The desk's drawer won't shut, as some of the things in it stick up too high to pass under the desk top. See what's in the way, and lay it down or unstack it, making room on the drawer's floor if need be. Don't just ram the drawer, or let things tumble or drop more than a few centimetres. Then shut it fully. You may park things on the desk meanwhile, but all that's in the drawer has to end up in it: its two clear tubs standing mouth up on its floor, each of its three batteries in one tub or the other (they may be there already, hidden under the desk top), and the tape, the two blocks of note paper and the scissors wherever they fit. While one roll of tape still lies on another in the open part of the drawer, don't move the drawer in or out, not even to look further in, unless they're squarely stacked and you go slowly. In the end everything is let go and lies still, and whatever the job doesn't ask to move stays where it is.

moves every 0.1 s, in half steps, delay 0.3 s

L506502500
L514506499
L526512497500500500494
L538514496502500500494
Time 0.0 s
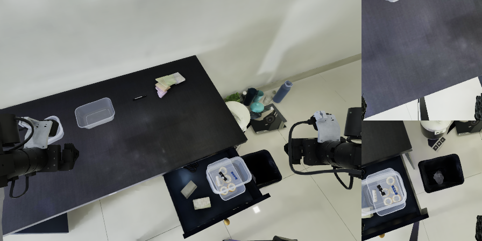C561 R588638306495590544600503506094 L413637301503589545600496501094

L548512494504500502491
L554510494506500502493
L560512493506504502490
L562516495506504502493
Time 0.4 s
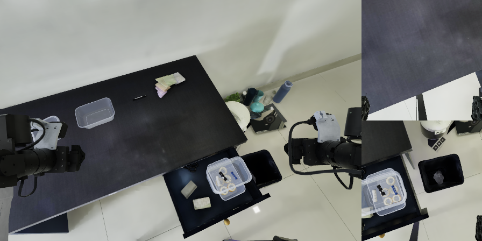C561 R588638306495590544600503506094 L418641300505591542600495498088

L564518495504508504490
L566518497504510504492
L564518497504512504489
L564520497506512504493
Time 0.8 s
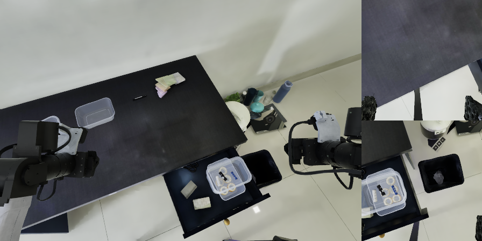C561 R588638306495590544600503506094 L429646298508591540599496490075

L564520497506512504490
L566518497506514502492
L566516499506514502489
L566520501506514502493
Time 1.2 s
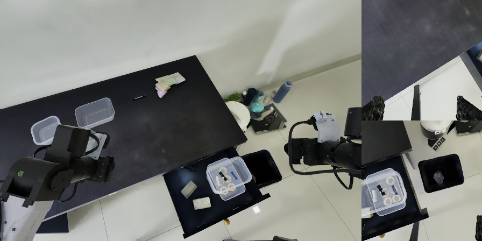C561 R588638306495590544600503506094 L441651297510592537598498478062

L568526501504514502490
L568530503502516502493
L570532503502516502490
L572530505502516502493
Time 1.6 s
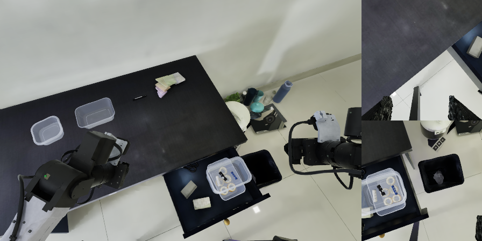C561 R588638306495590544600503506094 L453655294514592536594499466049

L574530503504516502500
L572530505504516502500
L572530503504518500500
L574530503504518500500
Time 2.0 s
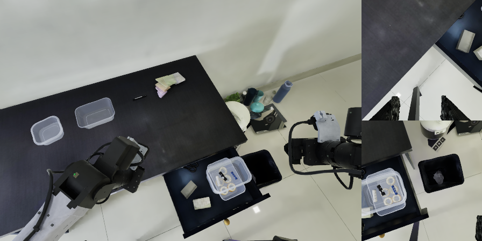C561 R588638306495590544600503506094 L465660293518593533589499454038

L576532503504518500500
L578532500504520500500
L576532501504520500500
L578530500504522500500
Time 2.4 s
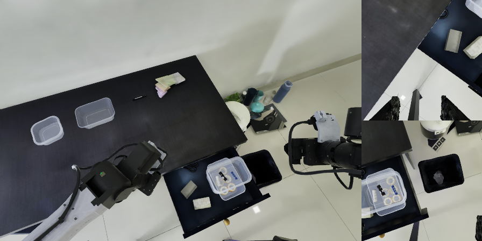C561 R588638306495590544600503506094 L477665292521593530583499444038

L580530500504522500500
L582526500506524498500
L586518502508526496500
L590512504508528494500
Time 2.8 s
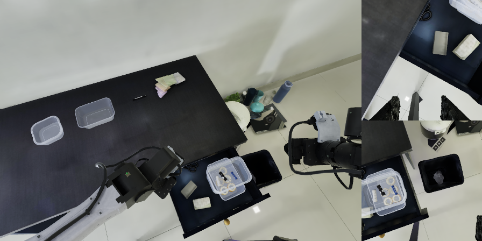C561 R588638306495590544600503506094 L488672290523594527576500435038

L594510504508528492500
L598510504508528492500
L598510500508528492500
L598510498508530490500
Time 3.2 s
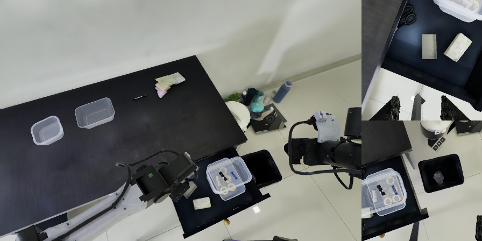C561 R588638306495590544600503506094 L498679289524594524568501427038

L598512496506530490500
L598512496506530490500
L602512495504530490500
L600514491504532490500
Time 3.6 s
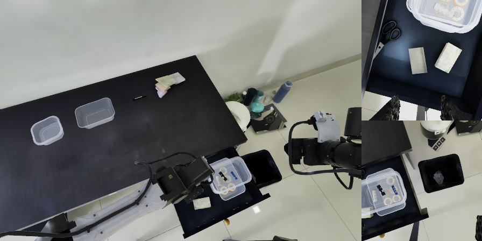C561 R588638306495590544600503506094 L510684288527594522558502419038

L600514491504528490500
L596516490504526490500
L576506491504520492500
L568504491502516492500
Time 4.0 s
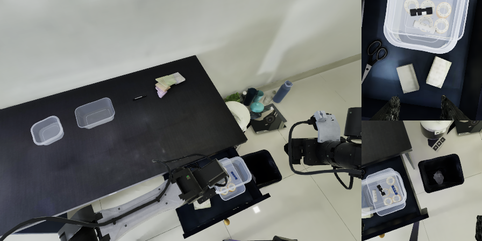C561 R588638306495590544600503506094 L522689288531593520547503412038

L562502493502512492500
L562504493502512492500
L548504490500510494500
L544502490500508494500
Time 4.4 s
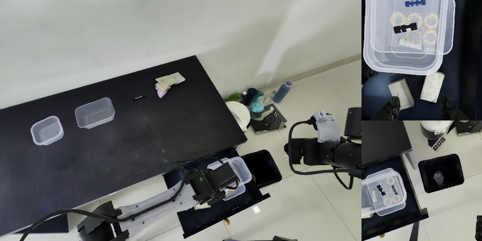C561 R588638306495590544600503506094 L532692287534592519540504409038

L542498492500508494500
L542498494500508494500
L540502492500506494500
L534502490498506496500
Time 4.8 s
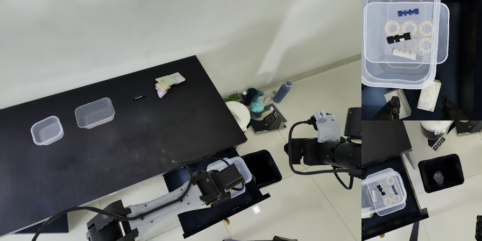C561 R588638306495590544600503506094 L536694286535592518538504408038

L536502490498506496500
L536500492498506494500
L532500491498504496500
L526500489
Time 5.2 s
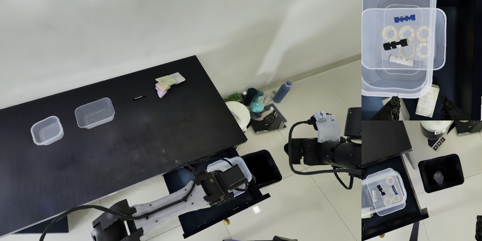C561 R588638306495590544600503506094 L539695286535592518537504407038

L524498491
L518498491
L516498491
L516498491
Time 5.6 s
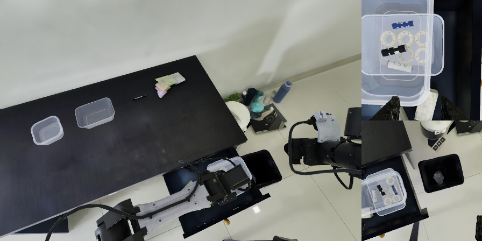C561 R588638306495590544600503506094 L541695286536591518537504407038

L516498491
L514500491
L508502492
L502502494
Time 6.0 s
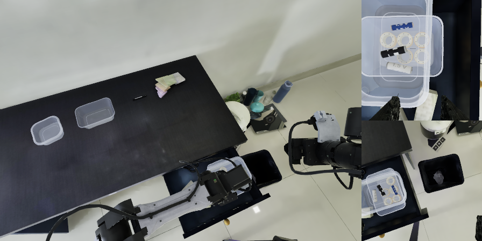C561 R588638306495590544600503506094 L542695286537591518536504407038

hold
hold
hold
hold
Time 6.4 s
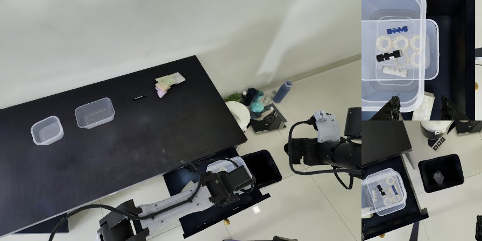C561 R588638306495590544600503506094 L544695285538591517535503406038

L500508502
L502514504
L508528506
L514536509
L525548513
L533552519504500494500
L531534517504500492500
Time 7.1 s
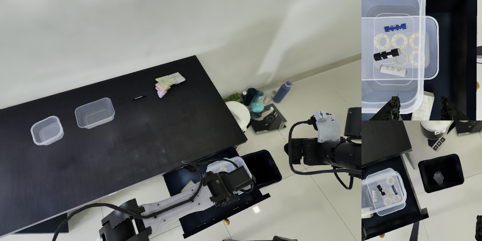C561 R588638306495590544600503506094 L544698285536592516535502406038

L533528519506502492500
L535520518506502490500
L535522520506502490500
L527518517504500492500
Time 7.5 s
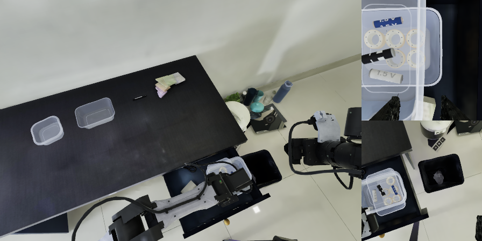C561 R588638306495590544600503506094 L545707286533593515535502406038

L523516515504500494500
L523510515506500492500
L523510515506502492500
L519512515504502494500
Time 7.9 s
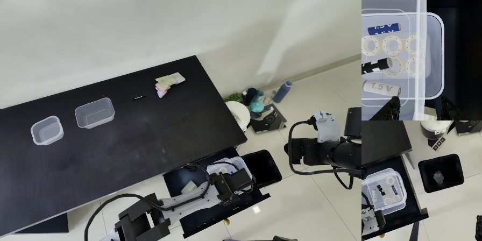C561 R588638306495590544600503506094 L548712287534593515535502406038

L517510513504502494500
L517510513504500494500
L517508513504500494500
L517508513504500494500
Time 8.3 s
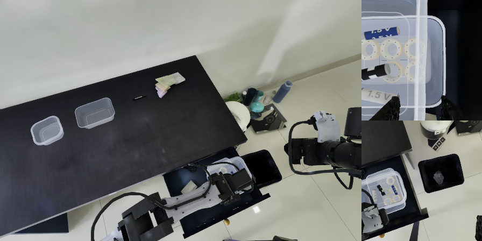C561 R588638306495590544600503506094 L550715288535593515535502406038

L515504513504500494500
L513498511504500494500
L513496511506500494500
L513494511506500494500
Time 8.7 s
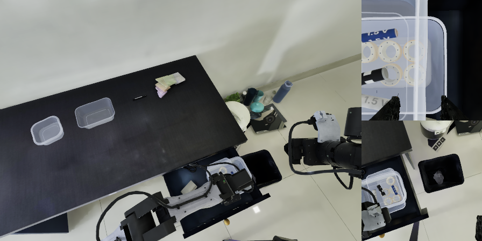C561 R588638306495590544600503506094 L550717288535593515535502406038

L513496511504500494500
L508496510504500496500
L504498508504500496484
L502500506502500498484
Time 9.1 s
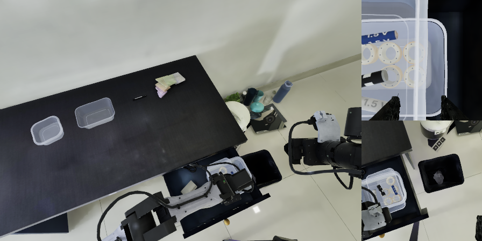C561 R588638306495590544600503506094 L551717288536592515535502406038

L498502506502500500491
L494504502
L494504502
L494504500
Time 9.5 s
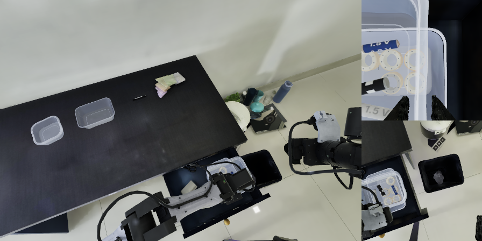C561 R588638306495590544600503506094 L553716289538591516535502406022

L494504500500502502478
L496504500500502502478
L496504498500502502494
L496504498
L496504498
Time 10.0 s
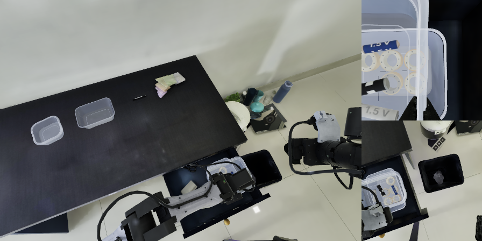C561 R588638306495590544600503506094 L553716289538591516535502406004

L496504498
L496504498
L496504498
L496504498
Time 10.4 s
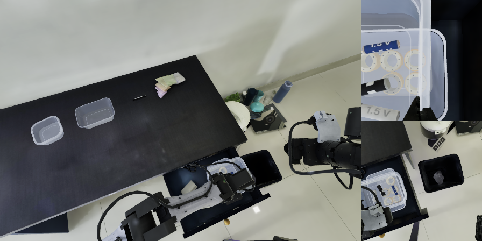C561 R588638306495590544600503506094 L553716289538591517534503406002

L496504498
L496504498
L496504498
L496502498
L496502498
L496502498
L496502498
L496502498
L496502498
L496502498
L496494498
L496488498
L496472498
L496456498
L494432498498498502498
L494408498
L486386495498488500498
L486366495498482498498
L484358497498472494498
L486354503502466490498
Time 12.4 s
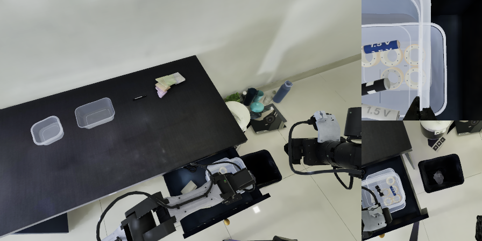C561 R588638306495590544600503506094 L551715288535593515534502406002

L480362501504460490498
L470372497504458490498
R496504498 L456386492504452492498
R490510496 L441402485502448494498
